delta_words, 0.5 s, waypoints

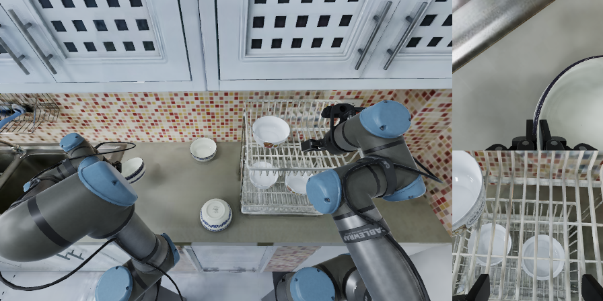R 298 556 452, -2 87 49, 100 1 3, 88. L -542 872 536, 12 99 9, 56 -14 82, 8. Camera 983, -2 78 63, 100 2 0

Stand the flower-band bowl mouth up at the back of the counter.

L right 111 down 27 away 178 tipaway 13 cw 20 tipleft 13 close 8
